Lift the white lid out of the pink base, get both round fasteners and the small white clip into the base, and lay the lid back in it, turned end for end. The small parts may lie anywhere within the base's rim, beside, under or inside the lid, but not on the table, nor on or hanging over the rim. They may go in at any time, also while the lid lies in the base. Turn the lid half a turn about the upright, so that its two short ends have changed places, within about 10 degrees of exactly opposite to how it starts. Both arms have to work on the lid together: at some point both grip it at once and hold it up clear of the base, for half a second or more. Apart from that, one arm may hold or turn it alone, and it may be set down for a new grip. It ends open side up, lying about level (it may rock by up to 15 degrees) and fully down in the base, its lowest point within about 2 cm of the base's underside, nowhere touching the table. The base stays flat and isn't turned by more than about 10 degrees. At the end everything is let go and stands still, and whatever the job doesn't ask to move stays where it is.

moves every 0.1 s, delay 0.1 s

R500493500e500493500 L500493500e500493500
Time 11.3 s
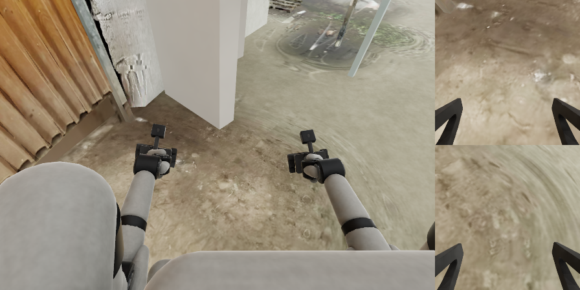C546 R583659384509567574598483504089e577604267 L446652386485563576598522501089e458603267

R499486500e500486500 L501487500e500486500
R499481500e500480500 L501481500e500481500
R499479500e500478500 L501479499e500479500
R499478500e500478500 L501479499e500478500
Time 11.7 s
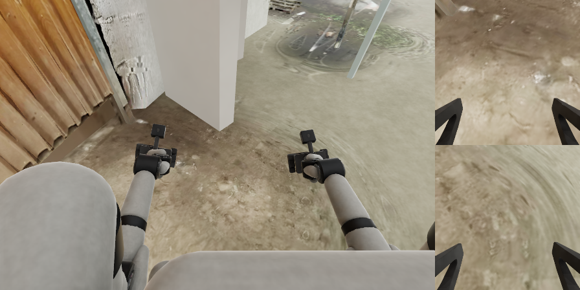C546 R583659384509567574598483504089e577604267 L446652386485563576598522501089e458604267

R498478500e500478500 L501478500e500478500
R499478500e500478500 L500478500e500478500
R498478500e499478500 L500478500e500478500
R498478500e499478500 L501478500e500478500
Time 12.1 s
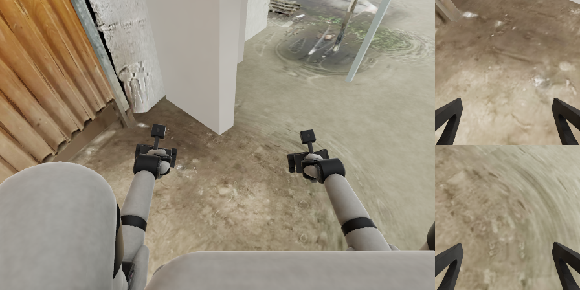C546 R583659384509567574598483504089e577604267 L446652386485563576598522501089e458604267

R499478500e500478500 L501478500e500478500
R499478500e500478500 L500479500e500478500
R499478500e500478500 L501478500e500478500
R499478500e500478500 L501479499e500478500
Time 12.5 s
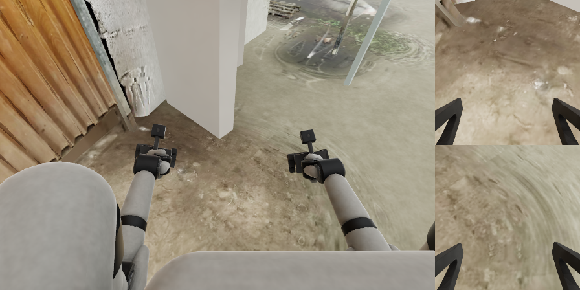C546 R583659384509567574598483504089e577604267 L446652386485563576598522501089e458604267

R499478500e500478500 L500479499e500478500
R499478500e500478500 L500479500e500478500
R500478500e500478500 L500478500e500478500
R500478500e500478500 L501479500e500478500
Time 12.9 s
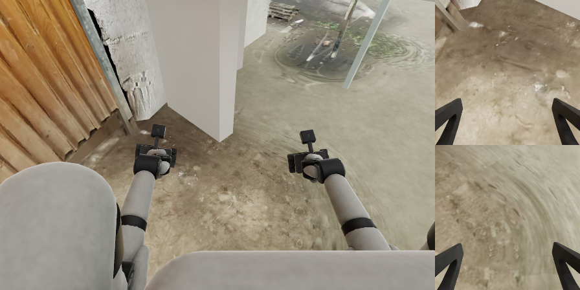C546 R583659384509567574598483504089e577604267 L446652386485563576598522501089e458604267

R500478500e500478500 L501479500e500478500
R499478500e500478500 L500479499e500478499
R499478500e500478500 L501479499e500478499
R500478500e500478500 L501479499e500478500
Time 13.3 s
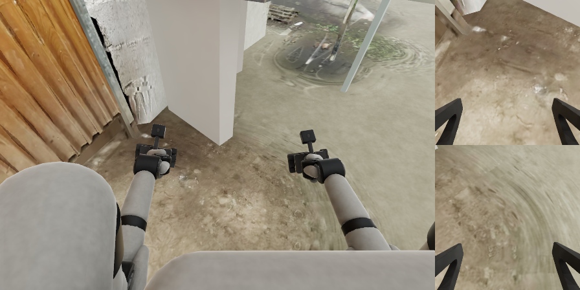C546 R583659384509567574598483504089e577604267 L446652386485563576598522501089e458604267

R500478500e500478500 L500478500e500478500
R499478500e500478500 L500478500e500478500
R500478500e500478500 L501478500e500478500
R500478500e500478500 L501478500e500478500
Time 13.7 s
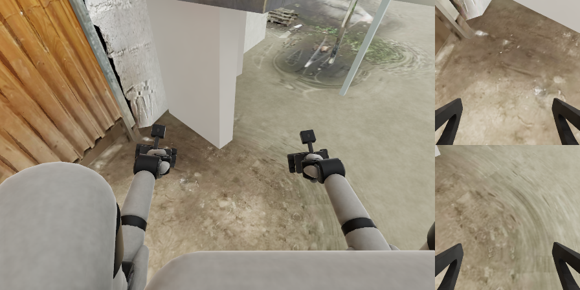C546 R583659384509567574598483504089e577604267 L446652386485563576598522501089e458604267

R499478500e500478500 L500478500e500478500
R499478500e500478500 L501478500e500478500
R500478500e500478500 L501478500e500478500
R499478500e500478500 L501478500e500478500
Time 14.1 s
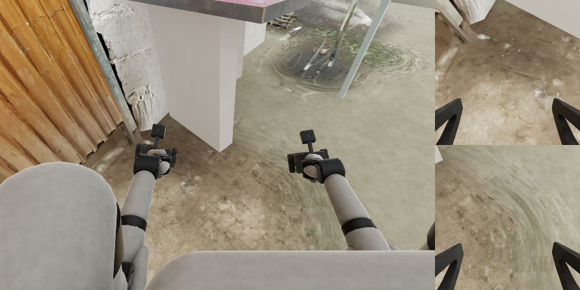C546 R583659384509567574598483504089e577604267 L446652386485563576598522501089e458604267

R500478500e500478500 L501478500e500478500
R500478500e500478500 L501478500e500478500
R499478500e500478500 L500479500e500478499
R499478500e500478500 L501479500e500478499
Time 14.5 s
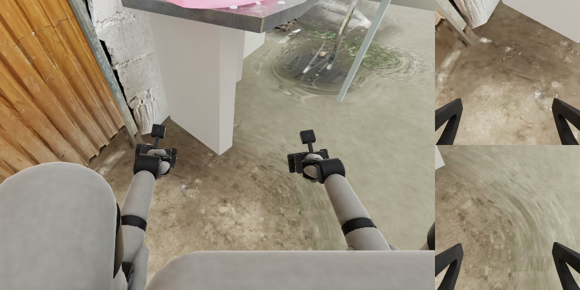C546 R583659384509567574598483504089e577604267 L446652386485563576598522501089e458604267

R499478500e500478500 L500479499e500478499
R499478500e500478500 L500479499e500478499
R499478500e500478500 L500478499e500478500
R499478500e500478500 L500478500e500478500
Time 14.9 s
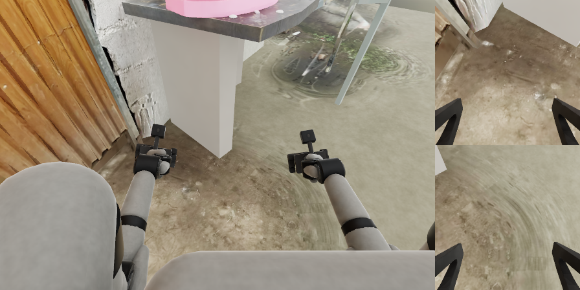C546 R583659384509567574598483504089e577604267 L446652386485563576598522501089e458604267

R500478500e500478500 L501478500e500478500
R499478500e500478500 L500478500e500478500
R500478500e500478500 L500478500e500478500
R500478500e500478500 L500478500e500478500
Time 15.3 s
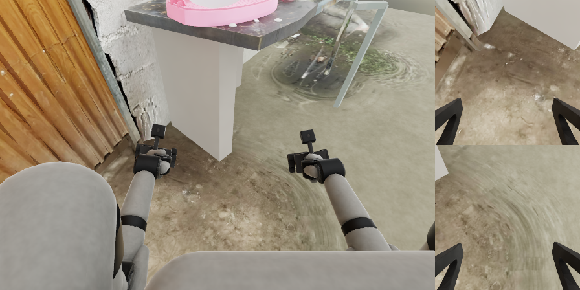C546 R583659384509567574598483504089e577604267 L446652386485563576598522501089e458604267

R500478500e500478500 L500478500e500478500
R500478500e500478500 L500478500e500478500
R500478500e500478500 L501478500e500478500
R500478500e500478500 L500478500e500478500
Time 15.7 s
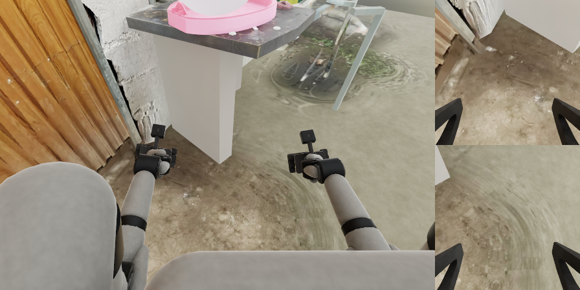C546 R583659384509567574598483504089e577604267 L446652386485563576598522501089e458604267

R500478500e500478500 L500478500e500478500
R500478500e500478500 L500478500e500478500
R500480500e500480500 L500480500e500480500
R500487500e500487500 L500487500e500487500
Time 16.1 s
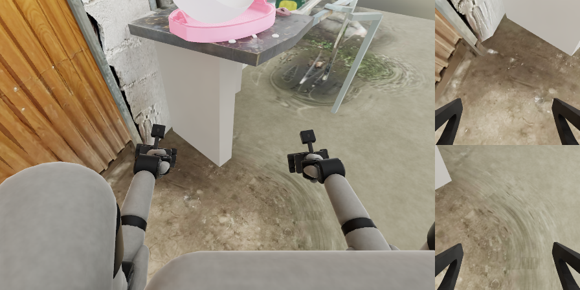C546 R583659384509567574598483504089e577605267 L446652386485563576598522501089e458605267

R500494500e500493500 L500494500e500494500
R500498500e500498500 L500498500e500498500
Re500499500 Le500499500
Re500499500 Le500499500
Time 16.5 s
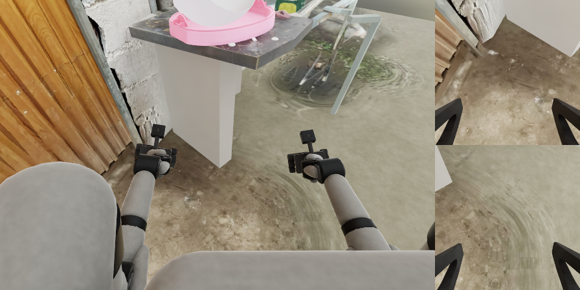C546 R583659384509567574598483504089e577603267 L446652386485563576598522501089e458603267

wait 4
R500492500e500492500 L500492500e500492500
R500485500e500485500 L500485500e500485500
R500480500e500480500 L500480500e500480500
R500478500e500478500 L500478500e500478500
R499478500e500478500 L500478500e500478500
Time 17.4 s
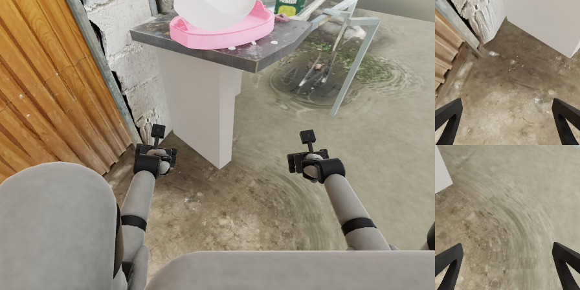C546 R583659384509567574598483504089e577604267 L446652386485563576598522501089e458604267

R500478500e500478500 L500477500e500478500
R500478500e500478500 L500478500e500478500
R500478500e500478500 L500478500e500478500
R500478500e500478500 L500477500e500478500
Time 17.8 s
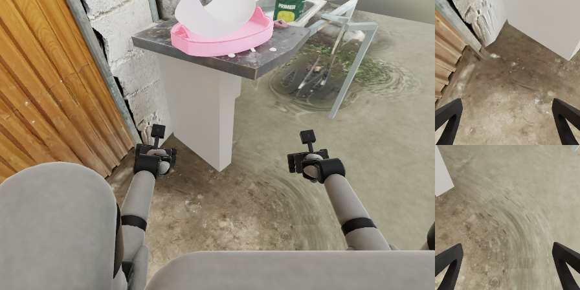C546 R583659384509567574598483504089e577604267 L446652386485563576598522501089e458604267

R500478500e500478500 L500478500e500478500
R500478500e500478500 L500478500e500478500
R500478500e500478500 L500477500e500478500
R500478500e500478500 L500478500e500478500
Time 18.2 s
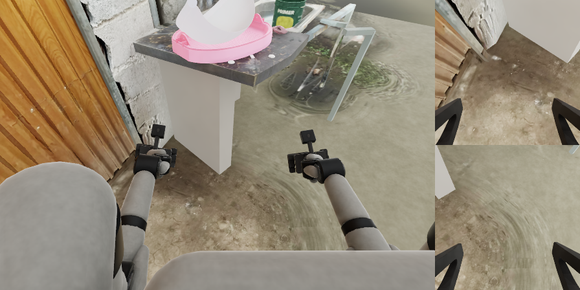C546 R583659384509567574598483504089e577604267 L446652386485563576598522501089e458604267

R500478500e500478500 L500478500e500478500
R500478500e500478500 L500478500e500478500
R500478500e500478500 L501478500e500478500
R500478500e500477500 L501478500e500477500
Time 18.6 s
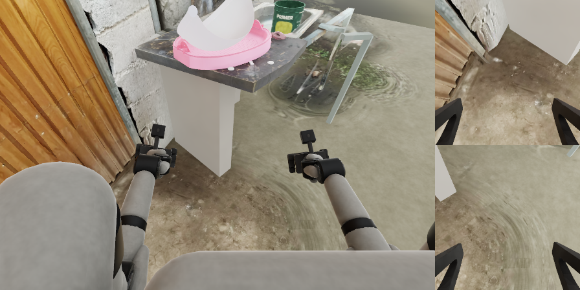C546 R583659384509567574598483504089e577604267 L446652386485563576598522501089e458604267

R500478500e500477500 L500477500e500477500
R500478500e500478500 L500478500e500478500
R499478500e500478500 L500478500e500478500
R500478500e500478500 L500478500e500478500
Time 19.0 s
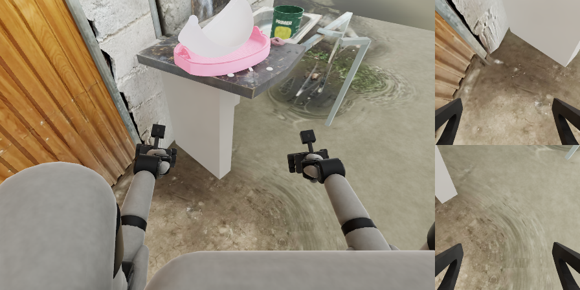C546 R583659384509567574598483504089e577604267 L446652386485563576598522501089e458604267

R499478500e500478500 L500478500e500478500
R499478500e500478500 L500478500e500478500
R499478500e500478500 L500479499e500478500
R499478500e500478500 L500478499e500478500
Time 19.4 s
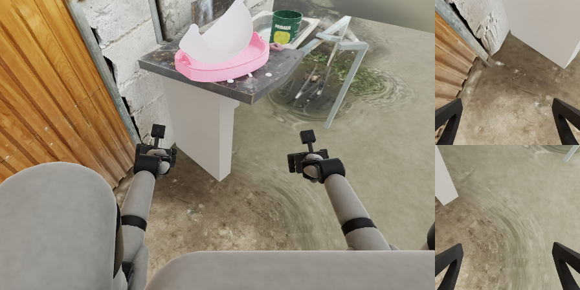C546 R583659384509567574598483504089e577604267 L446652386485563576598522501089e458604267

R499478500e500478500 L500478500e500478500
R499478500e500478500 L500478500e500478500
R500478500e500478500 L500478500e500478500
R500478500e500478500 L500478500e500478500
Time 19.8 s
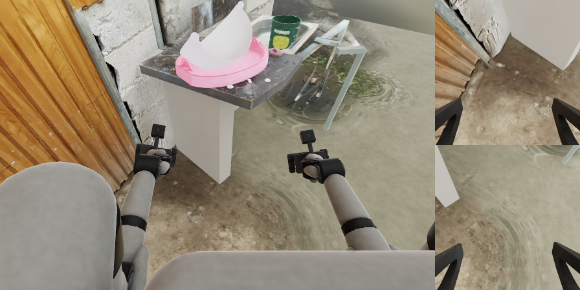C546 R583659384508567574598483504089e577604267 L446652386485563576598522501089e458604267

R500478500e500478500 L500478500e500478500
R500478500e500478500 L500478500e500478500
R500478500e500478500 L501478500e500478500
R500478500e500478500 L500477500e500478500
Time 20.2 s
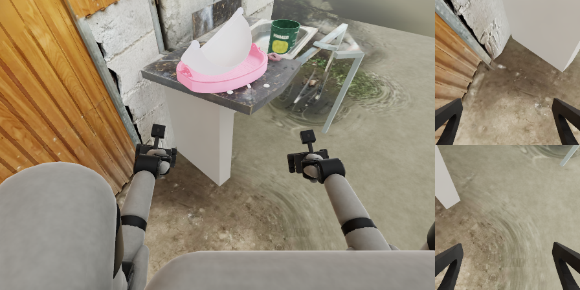C546 R583659384508567574598483504089e577604267 L446652386485563576598522501089e458604267

R500478500e500478500 L500478500e500478500
R500478500e500478500 L500478500e500478500
R500478500e500478500 L500477500e500478500
R500478500e500478500 L500477500e500477500
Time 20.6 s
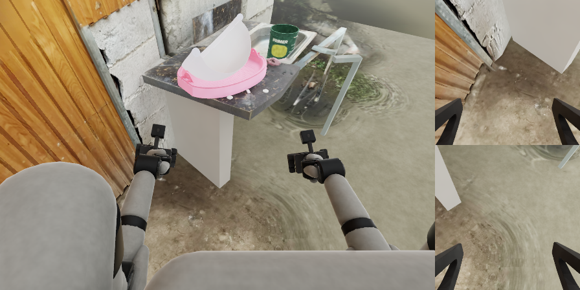C546 R583659384508567574598483504089e577604267 L446652386485563576598522501089e458604267

R500478500e500478500 L500477500e500477500
R500478500e500478500 L500478500e500478500
R500478500e500478500 L500478500e500478500
R500478500e500478500 L500478500e500478500
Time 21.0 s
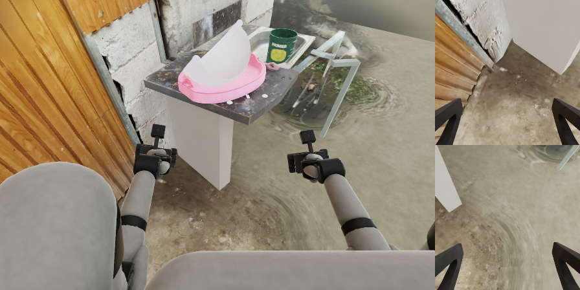C546 R583659384508567574598483504089e577604267 L446652386485563576598522501089e458604267

R500478500e500478500 L500477500e500478500
R500478500e500478500 L500477500e500478500
R500478500e500478500 L500478500e500478500
R500478500e500478500 L500477501e500478500
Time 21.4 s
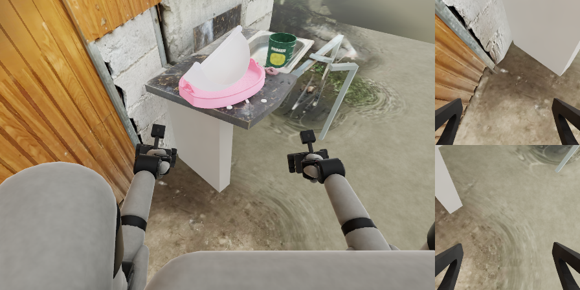C546 R583659384508567574598483504089e577604267 L446652386485563576598522501089e458604267

R500478500e500478500 L500478500e500478500
R500478500e500478500 L501478500e500478500
R500480500e500480500 L500480500e500480500
R500487500e500487500 L500487500e500487500
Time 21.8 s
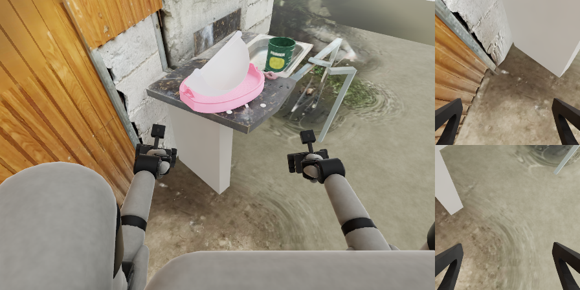C546 R583659384508567574598483504089e577605267 L446652386485563576598522501089e458605267

R500493500e500494500 L500494500e500493500
R500498500e500498500 L500497500e500498500
Re500499500 Le500499500
Re500499500 Le500499500
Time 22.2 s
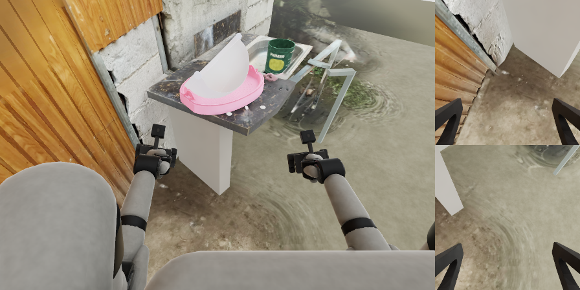C546 R583659384508567574598483504089e577604267 L446652386485563576598522501089e458604267

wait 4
R499499499500498499500 L502498499500501500460
R498499499499497497500 L503498498500501501460
R495497498499493494500 L506496495500503502460
R494496498499490491500 L510497492499504502481
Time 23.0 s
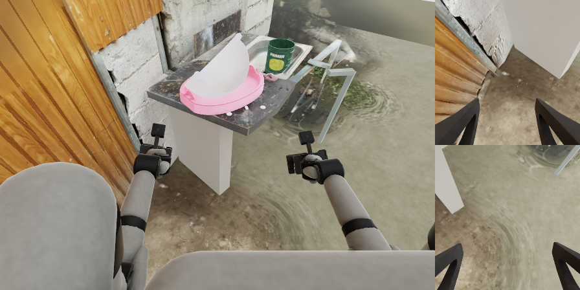C546 R581660383507568573598480509089e579604267 L447651386486562577597523500039e457604266

R493495497498486487500 L512496489499505504500
R493495496498484485500 L514495487499506505500e500504486
R492493497498483484500 L518494484499508506500e499504483
R493492497498483484500 L522494481498509506500
